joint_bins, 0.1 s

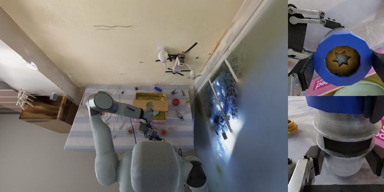R joints -95 69 8 110 -1 0 -14, 316 32 24, 68 64 -34, 69 -73 0, 56. L joints -52 -79 104 -114 9 -20 44, 311 28 92, 0 1 -100, 43 90 0, 71. Camera 36 25 1293, 43 1 -90, 0 -100 -1

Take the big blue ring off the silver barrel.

128 128 128 128 128 128 128 108 130 130 126 128 119 139 132 144
